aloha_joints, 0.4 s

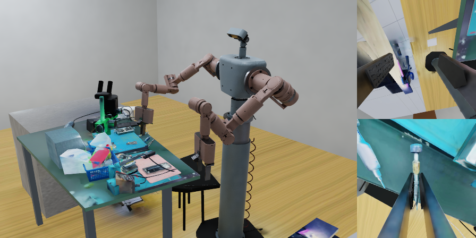R joints -47 56 61 -77 48 95 -19, 524 -395 16, 13 10 -99, 58 -81 0, 8. L joints -128 -107 84 -104 25 139 14, 422 417 119, 0 -1 -100, 0 -100 1, 82. Camera 982 1617 873, -32 -88 -34, -94 34 0
[-2.236, -1.866, 1.469, -1.808, 0.445, 2.419, 0.239, 1.00, -0.826, 0.984, 1.064, -1.341, 0.840, 1.663, -0.326, 0.10]

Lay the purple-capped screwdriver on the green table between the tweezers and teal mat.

[-2.236, -1.866, 1.469, -1.808, 0.445, 2.419, 0.239, 1.00, -0.803, 0.976, 1.068, -1.387, 0.857, 1.718, -0.294, 0.00]
